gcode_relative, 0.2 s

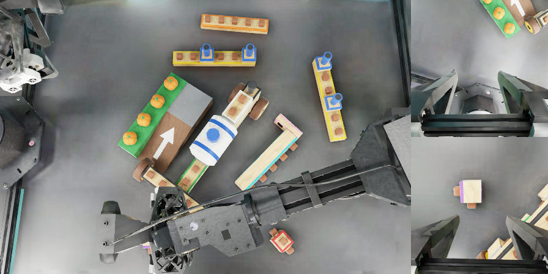R -175 88 74, -1 30 -95, 100 4 0, 60. L 78 246 291, 7 -20 -98, -94 -33 0, 50. Camera -167 -22 774, 25 5 -97, 3 -100 -4

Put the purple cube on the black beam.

T1 G91 G1 X-11.9 Y4.9 Z-17.7 A0.4 B0.0 C0.5 S61.0
T2 G91 G1 X-0.5 Y0.0 Z0.3 A0.0 B0.0 C0.0 S50.4
